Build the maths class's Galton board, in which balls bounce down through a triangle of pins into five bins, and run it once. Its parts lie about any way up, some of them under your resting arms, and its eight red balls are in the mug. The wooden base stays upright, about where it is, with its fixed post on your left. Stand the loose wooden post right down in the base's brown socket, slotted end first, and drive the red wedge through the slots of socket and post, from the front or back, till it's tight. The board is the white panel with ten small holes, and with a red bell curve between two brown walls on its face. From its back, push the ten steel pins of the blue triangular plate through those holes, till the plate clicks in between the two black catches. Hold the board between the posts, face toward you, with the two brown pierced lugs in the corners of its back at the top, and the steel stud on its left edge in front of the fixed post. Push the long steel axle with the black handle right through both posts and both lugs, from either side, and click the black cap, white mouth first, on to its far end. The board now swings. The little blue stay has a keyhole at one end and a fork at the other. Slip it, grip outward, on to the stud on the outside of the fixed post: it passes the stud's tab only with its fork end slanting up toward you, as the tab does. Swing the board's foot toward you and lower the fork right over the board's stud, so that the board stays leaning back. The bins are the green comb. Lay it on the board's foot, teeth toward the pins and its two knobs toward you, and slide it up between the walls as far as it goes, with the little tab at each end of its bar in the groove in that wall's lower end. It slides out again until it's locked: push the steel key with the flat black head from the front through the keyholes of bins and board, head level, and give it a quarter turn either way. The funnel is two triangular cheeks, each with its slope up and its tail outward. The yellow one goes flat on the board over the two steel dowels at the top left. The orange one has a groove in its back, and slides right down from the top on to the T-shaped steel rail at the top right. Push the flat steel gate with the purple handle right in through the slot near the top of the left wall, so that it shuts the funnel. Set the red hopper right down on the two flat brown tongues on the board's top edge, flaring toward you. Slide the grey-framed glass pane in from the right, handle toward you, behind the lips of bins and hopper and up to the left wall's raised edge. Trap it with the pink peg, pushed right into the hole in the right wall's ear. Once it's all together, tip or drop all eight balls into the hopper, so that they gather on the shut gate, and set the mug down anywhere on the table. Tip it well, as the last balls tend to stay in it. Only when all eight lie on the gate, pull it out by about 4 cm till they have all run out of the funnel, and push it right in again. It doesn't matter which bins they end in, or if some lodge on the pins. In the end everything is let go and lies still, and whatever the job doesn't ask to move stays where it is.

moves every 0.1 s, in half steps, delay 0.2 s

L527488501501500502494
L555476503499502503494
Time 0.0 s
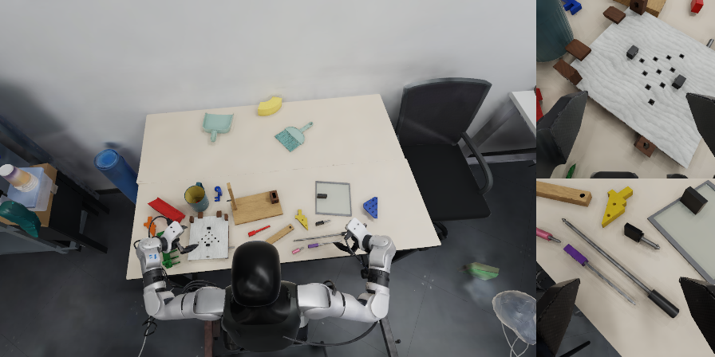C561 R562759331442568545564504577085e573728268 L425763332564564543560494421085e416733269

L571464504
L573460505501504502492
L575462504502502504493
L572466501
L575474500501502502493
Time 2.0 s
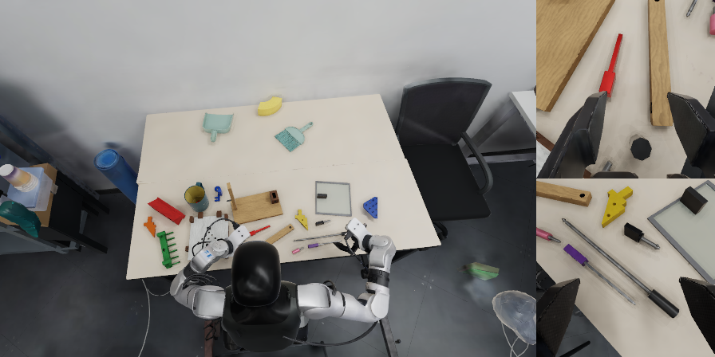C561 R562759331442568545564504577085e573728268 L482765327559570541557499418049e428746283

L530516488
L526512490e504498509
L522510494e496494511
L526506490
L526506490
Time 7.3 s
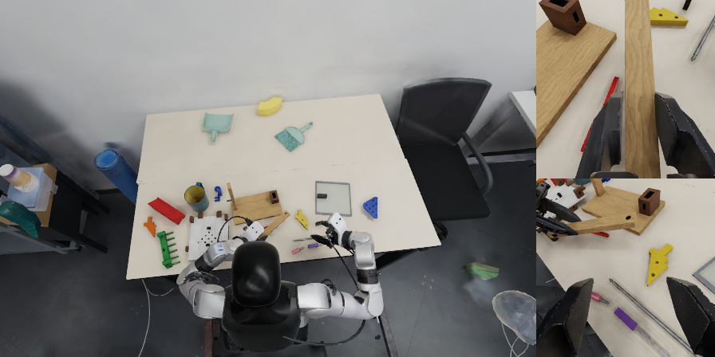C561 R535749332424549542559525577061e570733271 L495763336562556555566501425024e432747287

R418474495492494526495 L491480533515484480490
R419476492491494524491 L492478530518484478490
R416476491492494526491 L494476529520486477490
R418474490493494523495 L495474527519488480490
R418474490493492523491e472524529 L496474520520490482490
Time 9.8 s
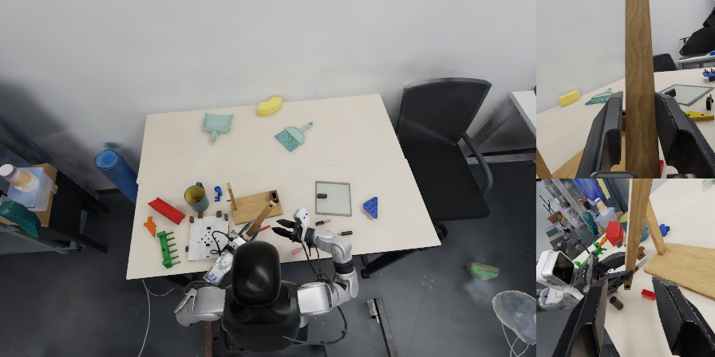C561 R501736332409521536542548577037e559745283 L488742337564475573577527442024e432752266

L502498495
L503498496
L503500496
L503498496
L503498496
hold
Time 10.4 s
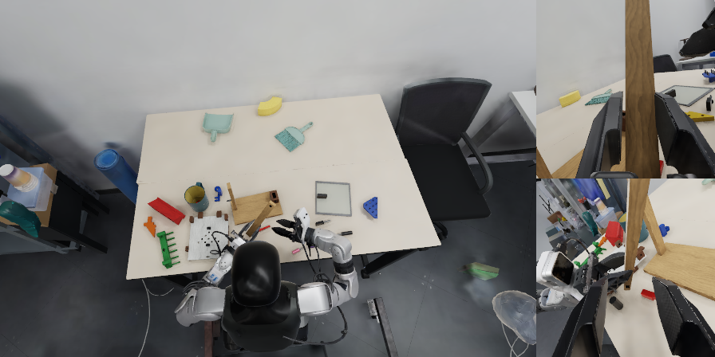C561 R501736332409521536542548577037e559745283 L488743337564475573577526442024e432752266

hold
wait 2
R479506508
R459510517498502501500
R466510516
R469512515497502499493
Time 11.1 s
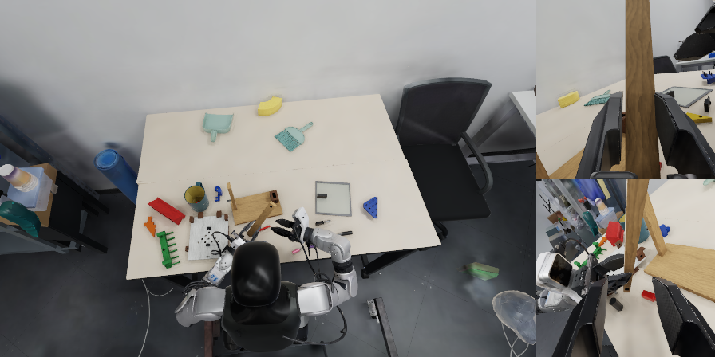C561 R498736333409520536541548577037e557745285 L489742336564474572577526441024e432752266

R469512515499502498493
R468508513
R474508510
R477508509
R479506508
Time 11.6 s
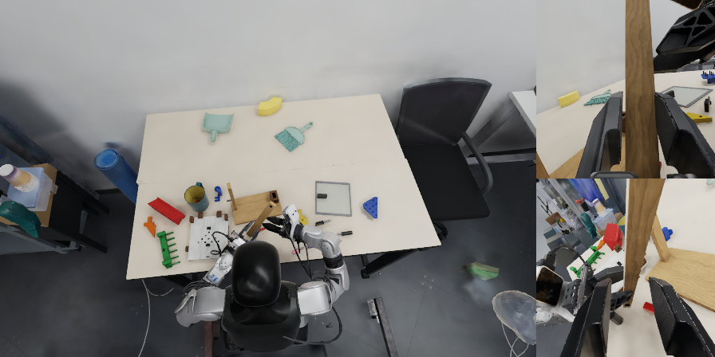C561 R492738336409521537542548577031e553747289 L488742336564474572577526441024e432752266

R483504506
R485502505500500500495
R483502506500500500495
R483504506
R484504503
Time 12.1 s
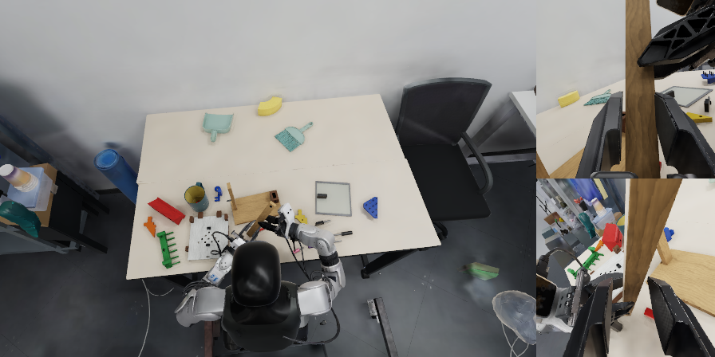C561 R488739338410521537543548576027e550748290 L488742336564474572577526441024e432752266

R490502502500500500474
R494498501500500500474
R495498498501498502488
R495498498501498502489
R495496498501498502489
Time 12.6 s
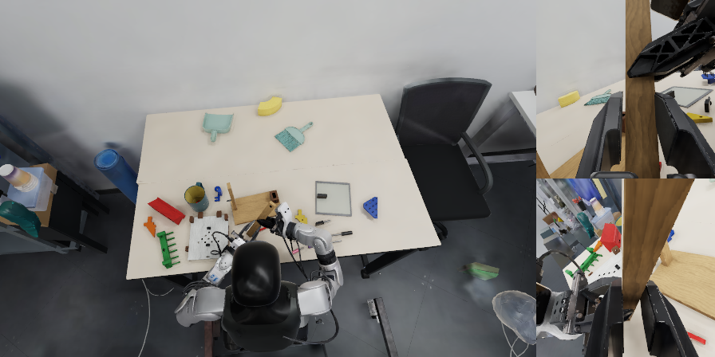C561 R487740339410522537543548576012e549748291 L488742336564474573577525441024e432752266

R496496497500498500489
R496496497
R496498497
R496498497
R496498497
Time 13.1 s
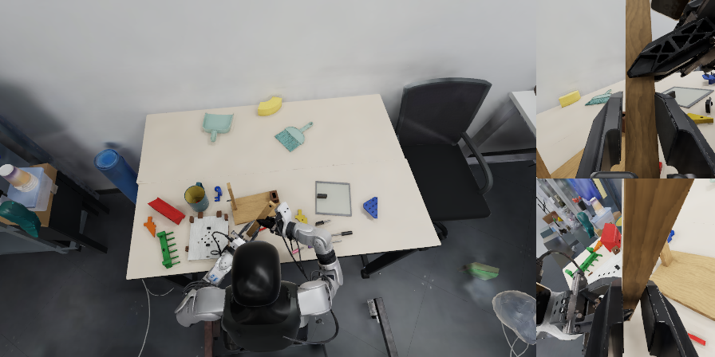C561 R487740339410522537543548576012e549748292 L488742336563474573577525442024e432752266

R498498496
hold
R498498496
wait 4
L500502500500500500515
L500502500500500500515
L500502500500500500512
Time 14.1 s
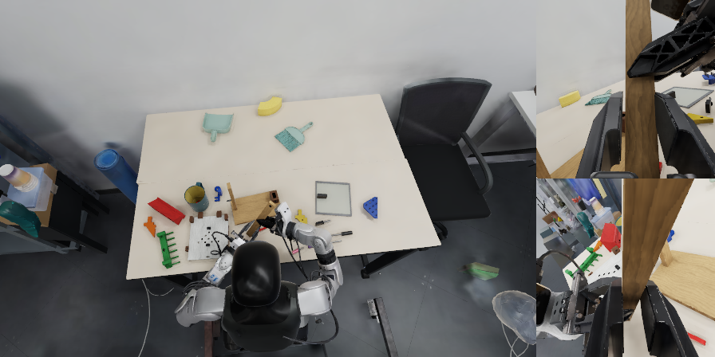C561 R487740339410522537543548576012e549748292 L488742336564474573577525441025e432752266

R504504509501506497490 L496500502
R504504509
R503504507
R504504505
R504504503 L489504490
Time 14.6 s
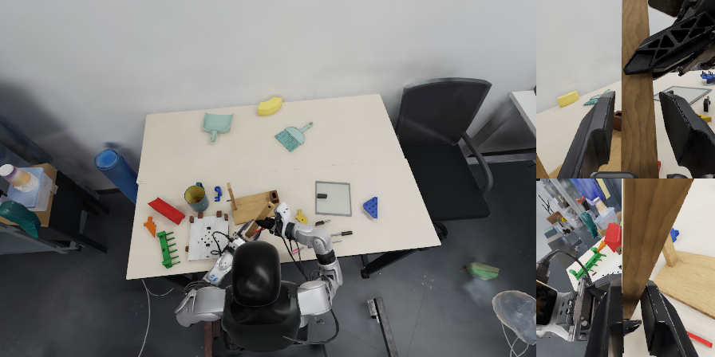C561 R486739338409521536542549577012e548748292 L488742336564474572577526441037e432752265

L481508478
L477508475
L484502485
L488500488501500502505
L486504489500500500505
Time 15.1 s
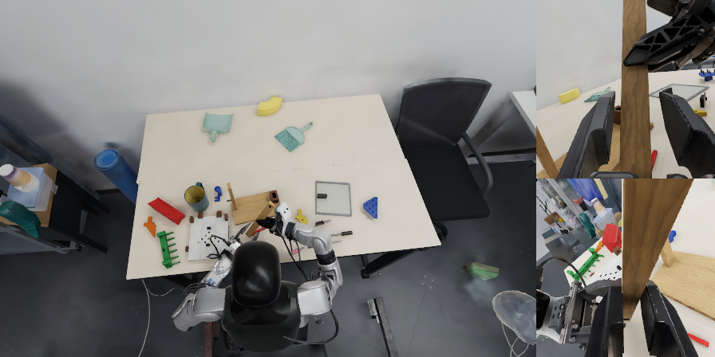C561 R486739338410521537543548576012e549748291 L486744333564474573577525441037e431751262

L487504486
L487500486
L486504489
L486504489
L489504492
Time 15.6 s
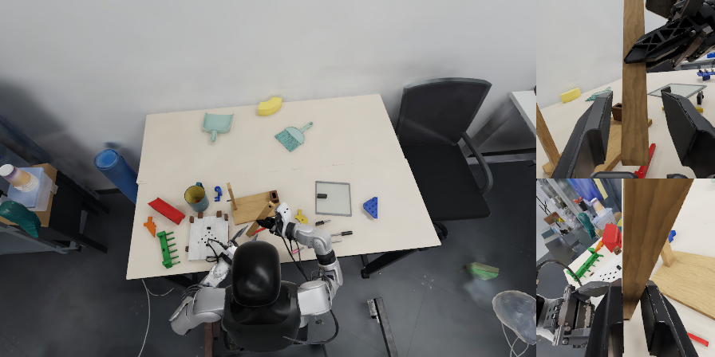C561 R486740338410521537543548576012e549748291 L483745330564474572577525441041e430749260

L491502495
L495502498
L496502500
hold
hold
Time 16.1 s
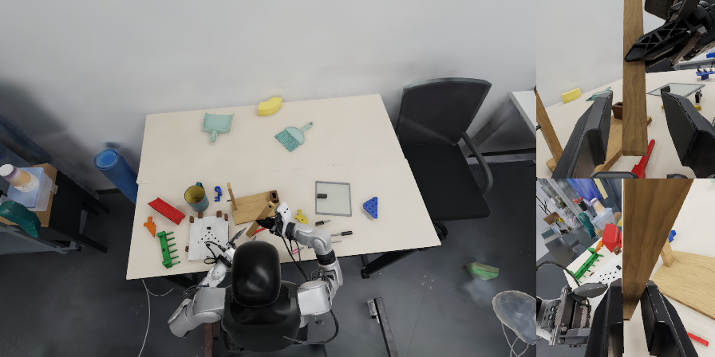C561 R486740338410521537543548576012e549748291 L482745329564474572577525441041e429749259

hold
hold
hold
hold
hold
R506486517501508493490 L470500501494496501500
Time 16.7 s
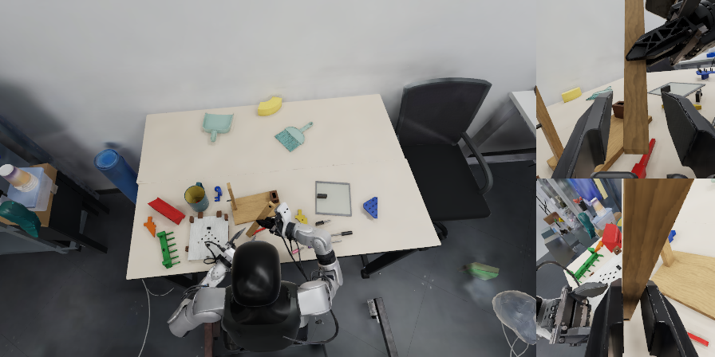C561 R486740338410521537543548576012e548748293 L482745329564474573577525441041e428747258

R512474534502518486490 L439502502486490502500
R513468536502520486490 L433498503487490500500
R515470537499522485490 L432490506488488499500
R517468541499522485490 L424492507487488500500
R515470535499520485490e506462537 L430494507487488500500
R516478539499520485490e509462533 L426490508488488499500
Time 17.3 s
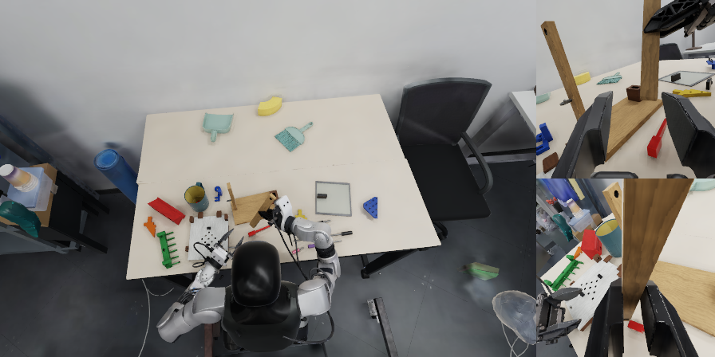C561 R489733347420531551560539570012e547743299 L467747329559486580580520444041e422740255

R513480541499522483490 L422492508488488499500
R512480539500520487490 L426494507488488499500
R514488540499522485490 L422496508487486500500
R516494543500524482490 L418496508486486502500
R514494540501522484490 L423494510487488502500
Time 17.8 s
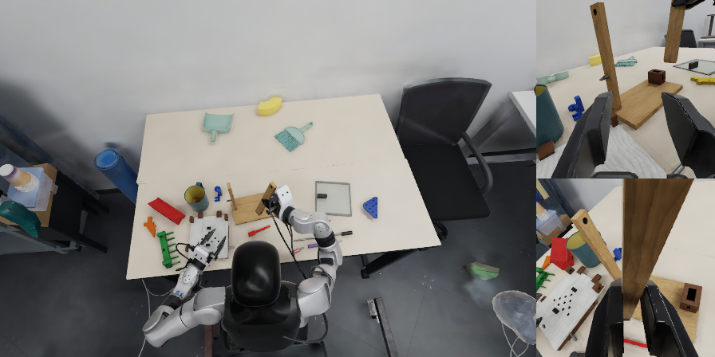C561 R493729355433539563574530560012e547737306 L453747329553494585584514448041e417731252

R515504541501522484490 L420494509489486501500
R520510546503526483490 L416494509487486502500
R520510546503526483490 L420494509488486503500
R521514548505526482490 L449492509495490503500e498488496
R519518549505524482490 L475492508e502502495
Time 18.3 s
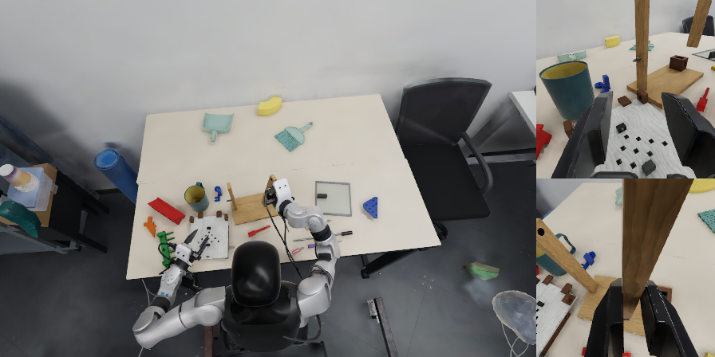C561 R496731363450546573586519547012e545733310 L437747330545506589589509454041e415722252

R518518547505524482490 L488498503
R512506530504516489490 L493500503
R509502524503512492490 L492500502
R509500524503512492490 L494500501
R509502524505512491490 L495498503
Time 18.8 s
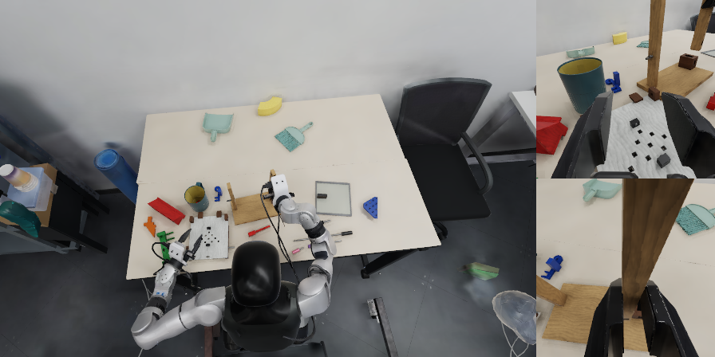C561 R499736371466550580593508535012e542732311 L433746330543507590590508457041e414721251

R508500521505512491490
R508498521504510494490
R505498520504510494490
R507498519504510494490
R506494517504508494490
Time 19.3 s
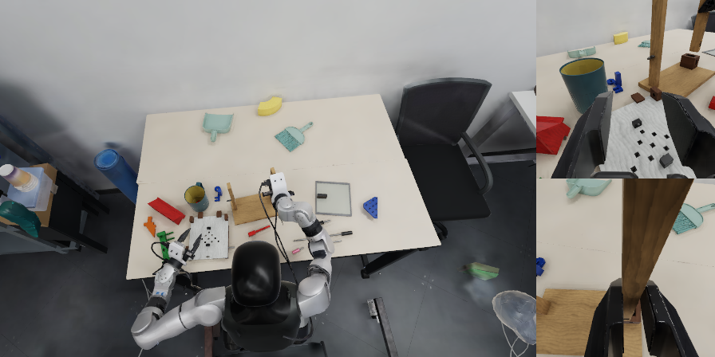C561 R501738375475552582596502528012e540732312 L432746331542507590590509457041e414721251

R504492514505504496490
R502488508
R500486504
R500486504
R500486504
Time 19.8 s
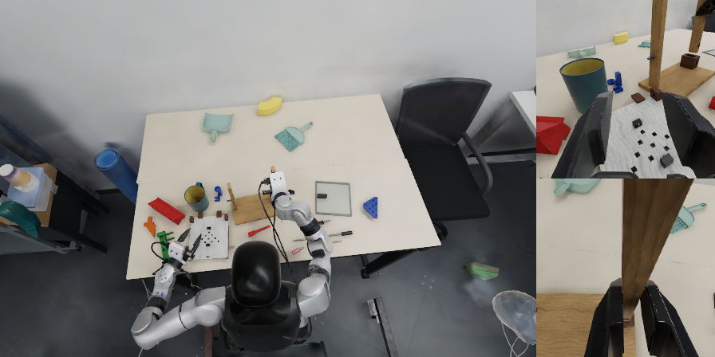C561 R501740376479552583597499525012e539732313 L432746331542507590590509457041e414721251

R500486504
R500490504
R501494502
R501496502
hold
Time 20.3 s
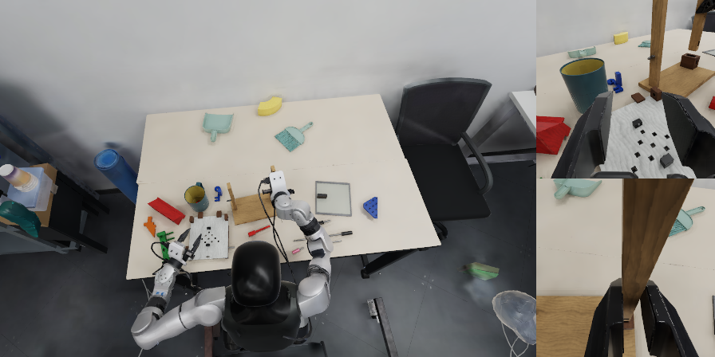C561 R501738377480551584597498525012e539731313 L432746331542507590590509457041e414721251

hold
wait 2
R500506500499502503490
R500512500
R502516499
R501520497
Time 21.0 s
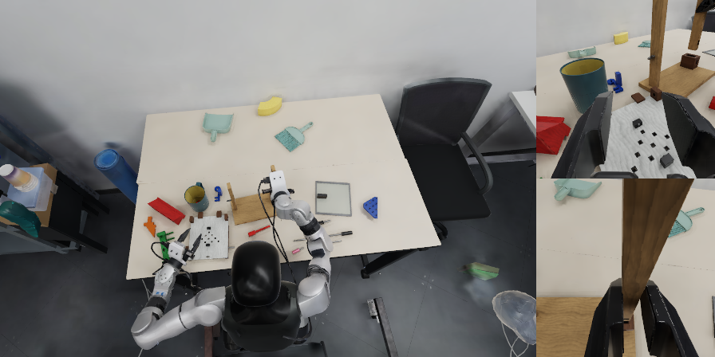C561 R501738377480550584597499524012e539732313 L432746331542507590590509457041e414721251

R498520496501500502490
R499516498
R499510498
R496504497
R498506496
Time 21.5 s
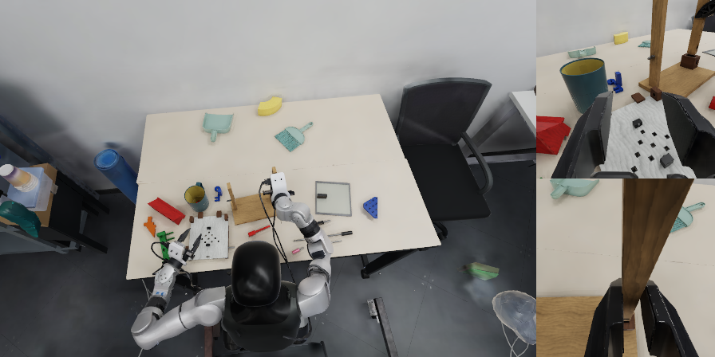C561 R502741377480550584597500523012e540733312 L432746331542507590590509457041e414721251

R498506496
R499506498
hold
hold
hold
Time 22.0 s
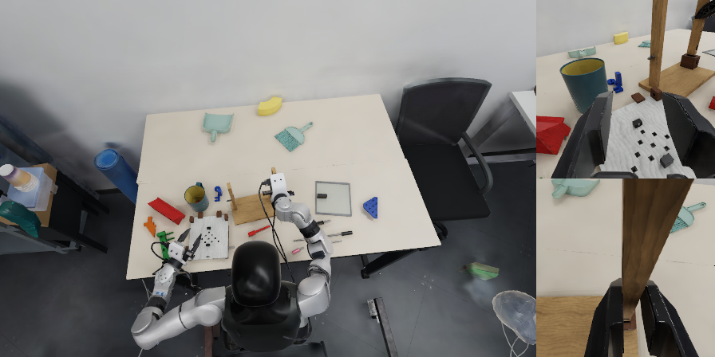C561 R501741377480550584597500523012e540734311 L432746331542507590590509457041e414721251

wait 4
R502500499
hold
hold
R499502498
R500506500
R500510500
R498510501
R498510501
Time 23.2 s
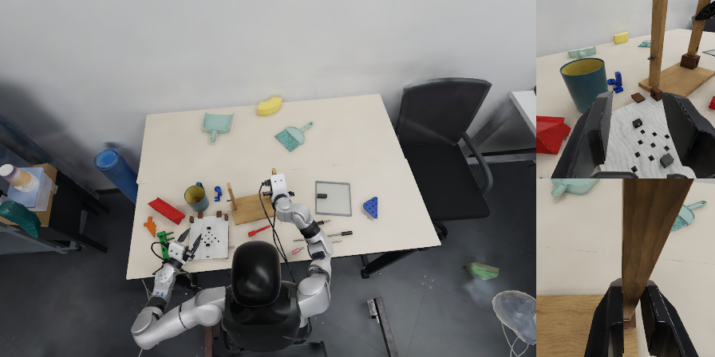C561 R502743377480550584597500523012e540734311 L432746331542507590590509457041e414721251

R498510501
R500508500
R500504500
hold
hold
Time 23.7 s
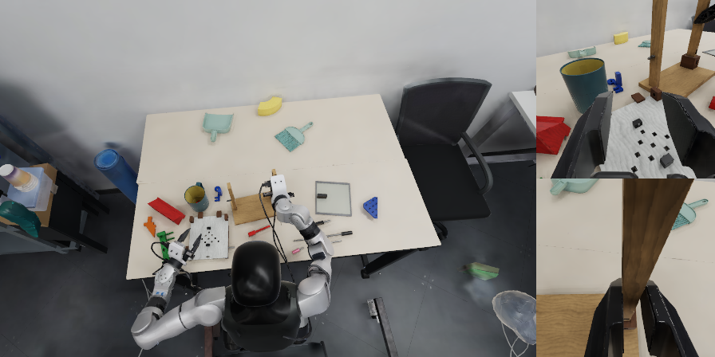C561 R502744377480550584597501523012e540735310 L432746331542507590590509457041e414721251

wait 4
R500508500
R500514500
R500518500
R500518500
R500518500
R500518500498498501490
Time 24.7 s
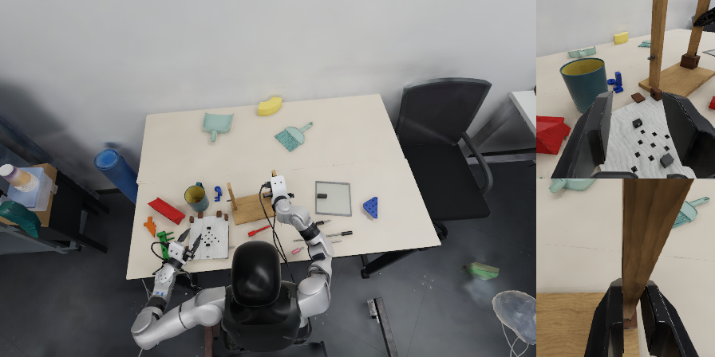C561 R502746377480550584597500523012e540736310 L432746331542507590590509457041e414721251

R500512500
R500506500
hold
hold
hold
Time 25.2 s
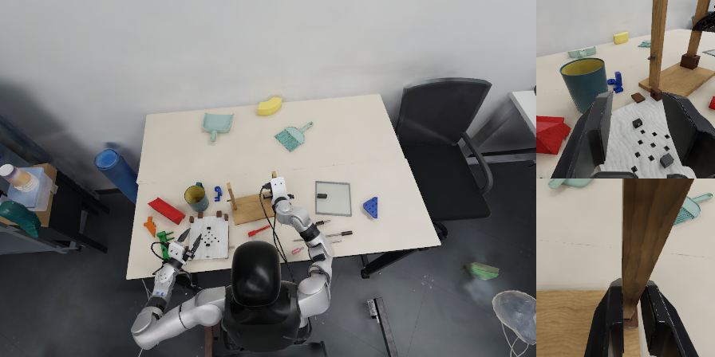C561 R502748377479550584597501524012e541737309 L432746331542507590590509457041e414721251

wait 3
R499506498
R499512498
R501514497
R499516498
R498516496
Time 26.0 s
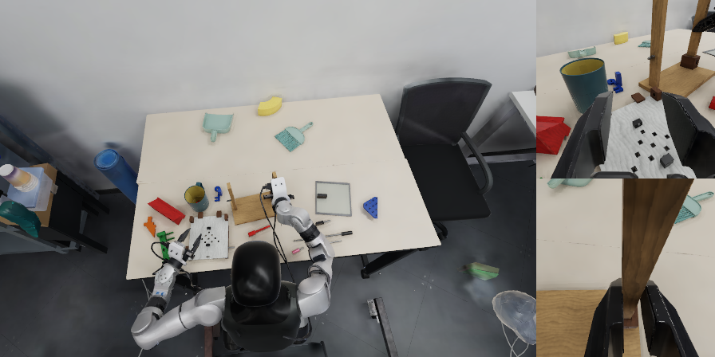C561 R502750377479550584597502524012e541737308 L432746331542507590590509457041e414721251

R500518496496500497490
R500516496
R500514496
R500510496
R500510496
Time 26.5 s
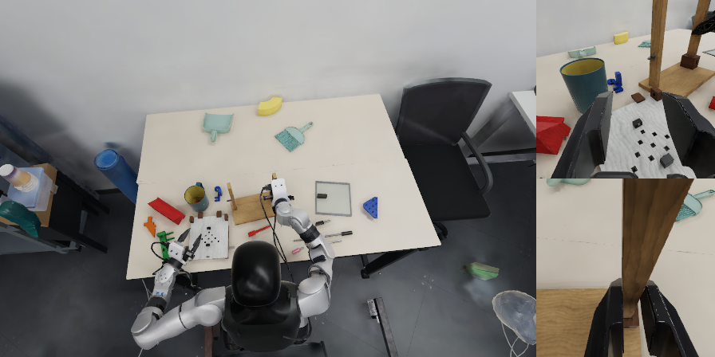C561 R502751377479550584597501524012e541738308 L432746331542507590590509457041e414721251

R500510496
R498510496
R498508496
R501508497
R499506498
R499504498
R501504497
R501504497
R499504498
R499504498
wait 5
R500502500500500500515
R500502500500500500515
R499494503502502504512
R496462515511504508500
R503452488510502506500
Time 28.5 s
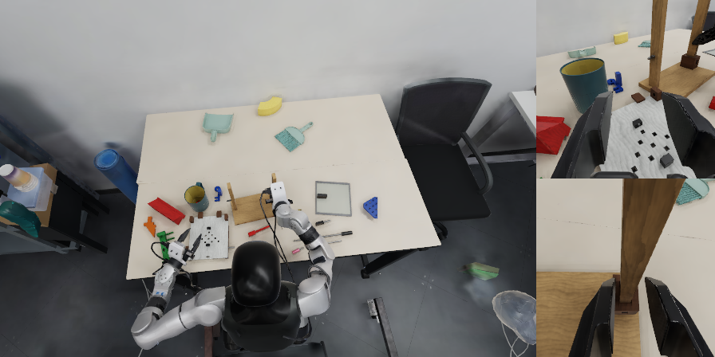C561 R502757375480555581597499524025e541739307 L432746331542507590590509457041e414721251

R510448455506500504500
R508462456
R504476456499490494500
R500484453495484485500
R492498455490474478500
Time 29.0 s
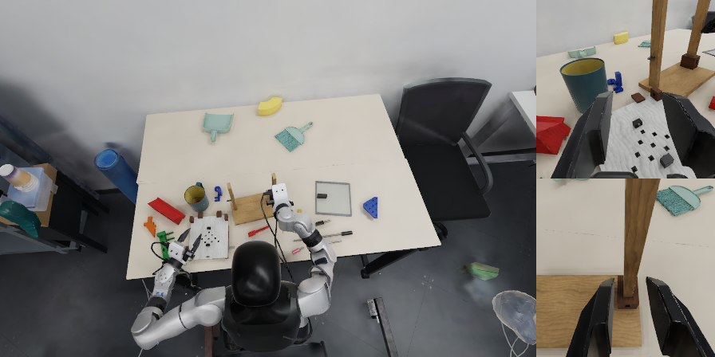C561 R503748369478551583597500526026e543739306 L432746331542507590590509457041e414721251

R483510464488470475500
R481516474486468471500
R481524474485468469500
R484526475484468470500
R484526475484466470500
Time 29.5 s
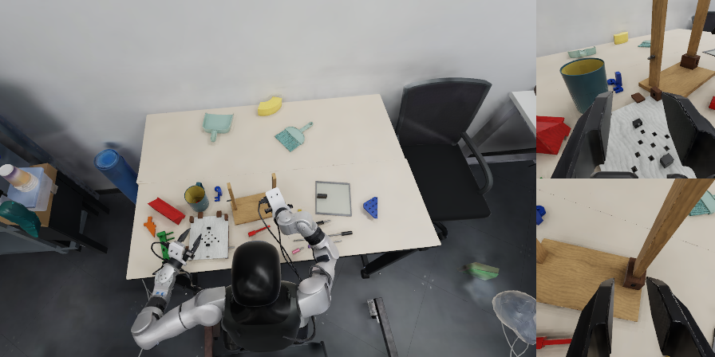C561 R499748361472562573587485546026e544734309 L432746331542507590590509457041e414721251

R482524475484466470500e502452523
R484526476484468470500e500448524
R484528475484470470500
R483528473484470470500
R486526476484468470500
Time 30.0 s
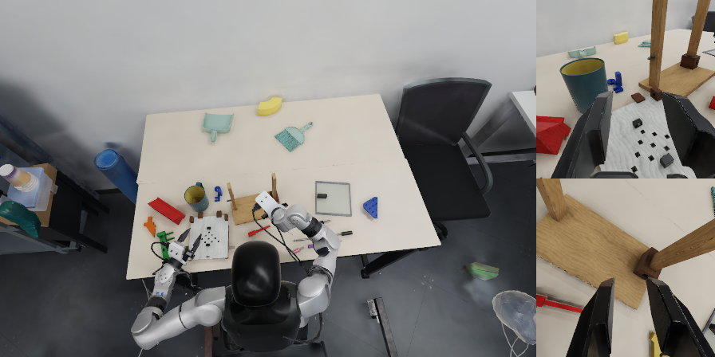C561 R495752356469575558567475569026e543725314 L432746331542507590590509457041e414721251

R489524481485470469500e480450518
R493522486487472468505e479444517
R492524484487472468505
R490526483487472468500
R490522485488472470500
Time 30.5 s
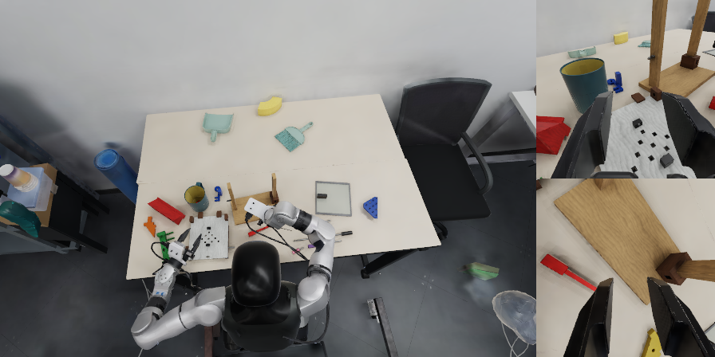C561 R490757349474588540540472587030e537715318 L432746331542507590590509457041e414721251

R492520488490472469500
R491518491490472469500e457446503
R491518491490472469500e451448499
R494520492491474471500
R493522490491474471500
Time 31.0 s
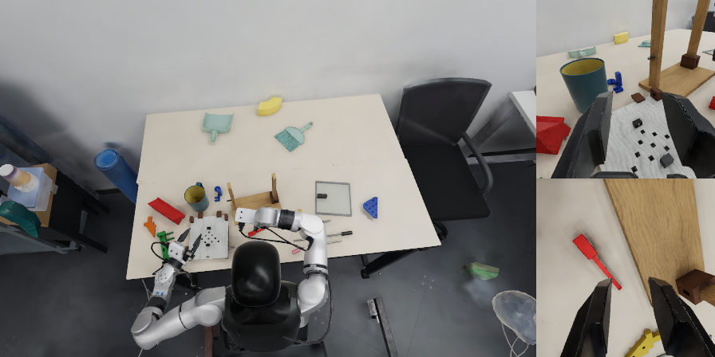C561 R486760344486596526509475596030e527706320 L432746331542507590590509457041e414721251

R490516494491472471500
R489512496492472473500
R491512500493472472500
R492510502494474474505
R492506506496478478505
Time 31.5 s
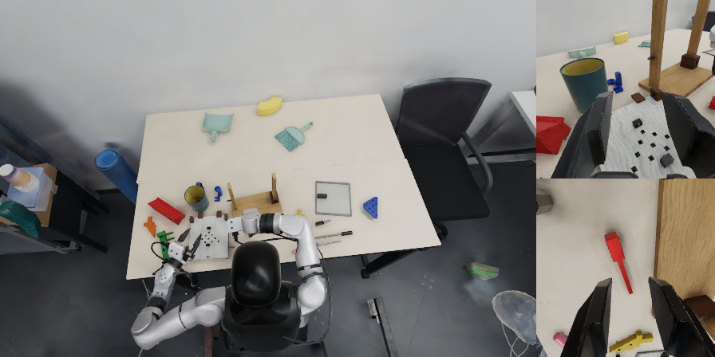C561 R482765338502599513480487597030e515701318 L432746331542507590590509457041e414721251

R496502511499484483500
R499498516502492490500
R499498516503494492500
R497498512502492490500
R494498510503488488500
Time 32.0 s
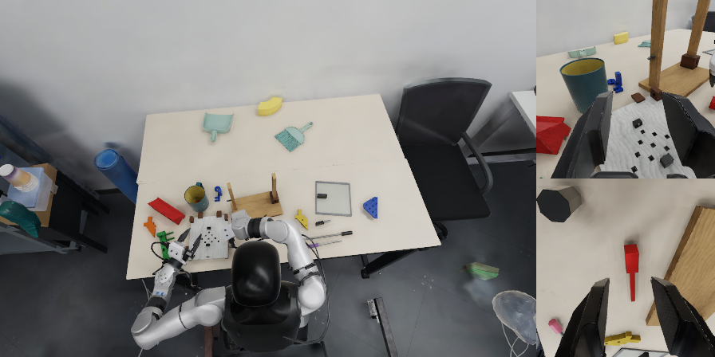C561 R480767335513599508465497594035e507701314 L432746331542507590590509457041e414721251

R494498512502486486500
R497496517505492491500
R501494521507500497500
R502490523506504499500
R503492521507504501500
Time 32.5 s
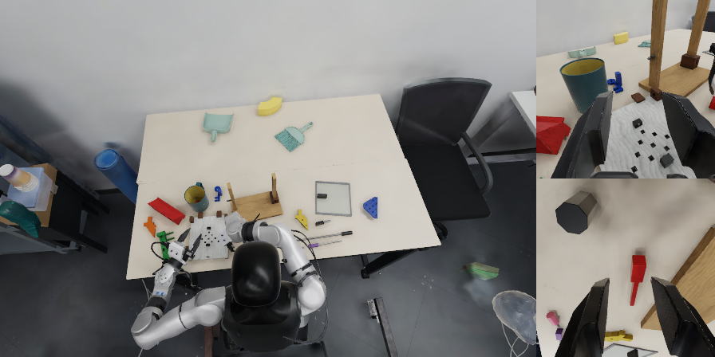C561 R479769333520598507456503590035e502702312 L432746331542507590590509457041e414721251

R501492521507502501500
R502492519507502501500
R501494515506502499500
R501496511
R501498506
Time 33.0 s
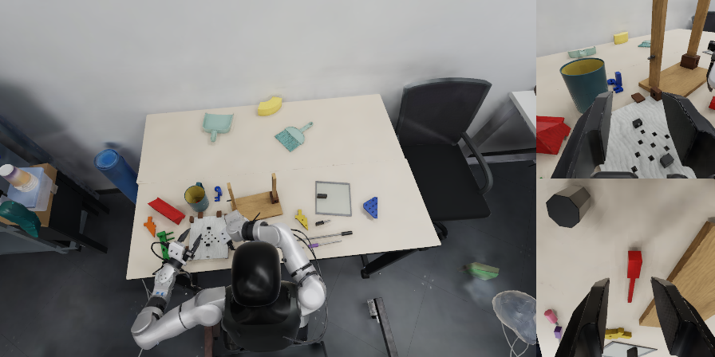C561 R479768335520598508457502590035e502702312 L432746331542507590590509457041e414721251

hold
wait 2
R504514503500502500496
R507526506
R508528507
R507526506
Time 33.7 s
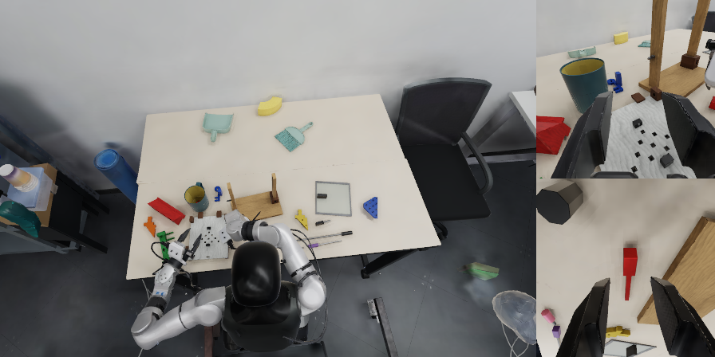C561 R479769336520598509458501591032e502703312 L432746331542507590590509457041e414721251

R504522505
R505522502
R503516501
R502516499499500503495
R503518501501500502495
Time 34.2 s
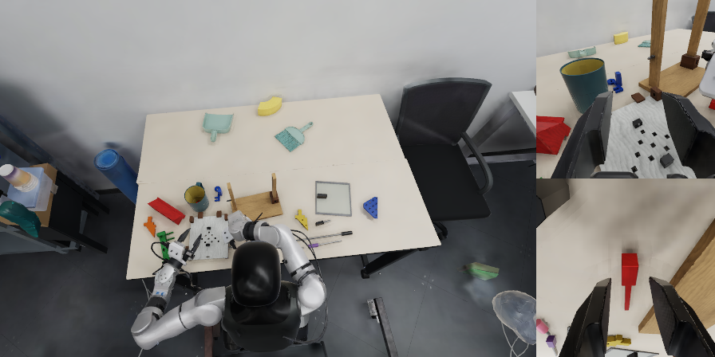C561 R481774337520598509458501591031e503707313 L432746331542507590590509457041e414721251

R504520498
R504516498
R502510499497500499473
R501506497497500499473
R501504497498500501487
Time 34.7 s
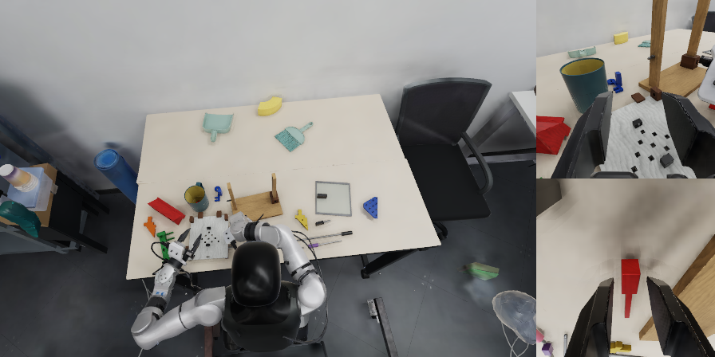C561 R481776338519598510458499591014e503708313 L432746331542507590590509457041e414721251

R502504495497500499487
R500504496497500499487
R498504496
R501504497
R501504497
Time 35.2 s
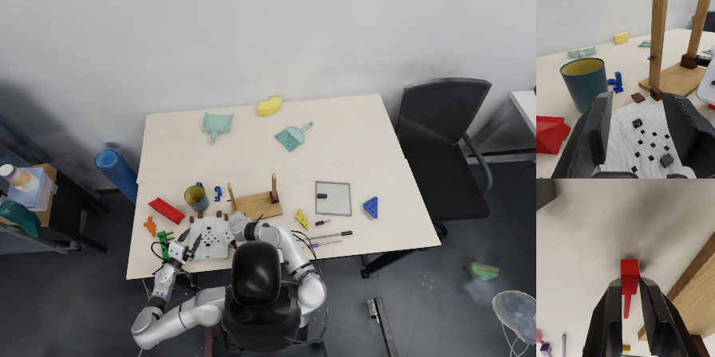C561 R481776338520598510458499591014e503708313 L432746331542507590590509457041e414721251

R501504497
R501504497
R501504497
R501504497
R501504497
R501502497
R501502497
R501504497
R501504497
hold
R501486497 L516510524492498502489
R502470499 L531520547481494502490
R499456498 L546528560475492503494
R502440504501496502490 L551534556473492504491
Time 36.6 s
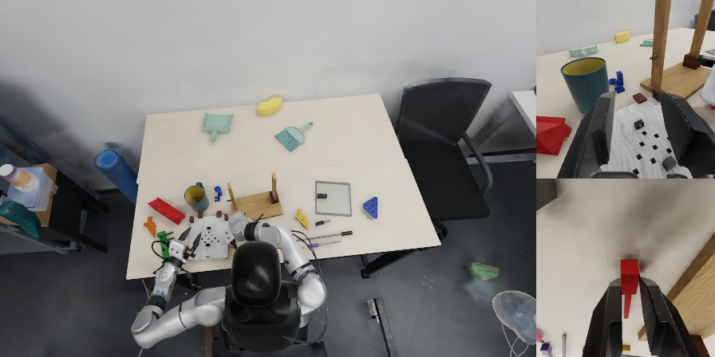C561 R481775338520597509457500590014e504707313 L434747335541510591591508458032e414721254

R504432503501490502490 L553538555473492504491
R507428501501484502490 L554540552472492502495
R508428498501478502490 L558544543474492501491
R512428501502474499490 L563548534474492501491
R513430500502472499490 L567548530478494504495
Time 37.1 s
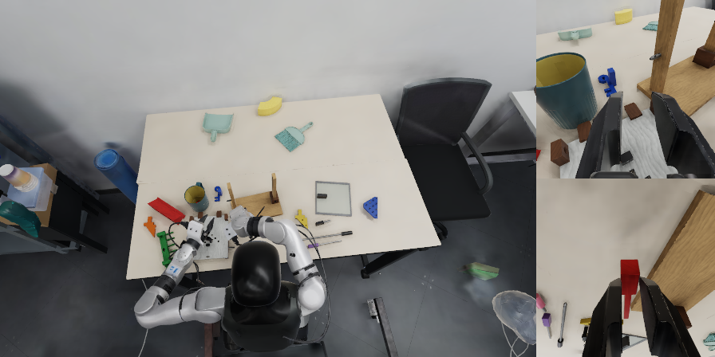C561 R484762339520597512450499587014e508697314 L446752349535525590593505463020e413725267

R513442505504470498490 L569544529480496505494
R516452506504470500490 L571542528482498504494
R514460507504470500490 L570540526485498505500
R515466508504470500490 L567538528485496505500
R513474509505468497490 L569536529487496506500
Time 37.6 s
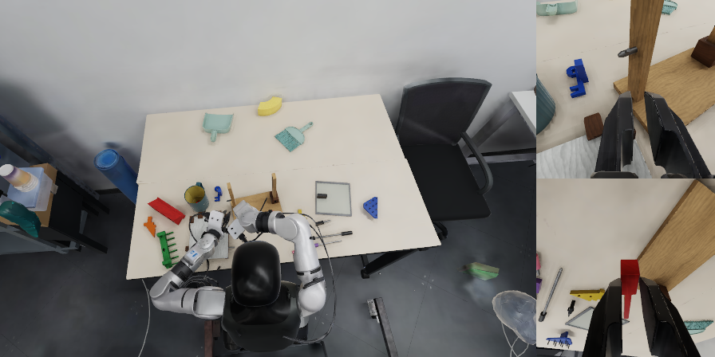C561 R488751340517597517434499575014e515687313 L461760356531537588594500466010e419736279

R515478508505468497490 L568532532487496506500
R515482508506470499490e536492501 L569532534487498506490
R513484509506470499490e537496503 L567530534487498506490
R511486510506468499490 L567528534489496505500
R513488509506462499490 L542516522494498505500
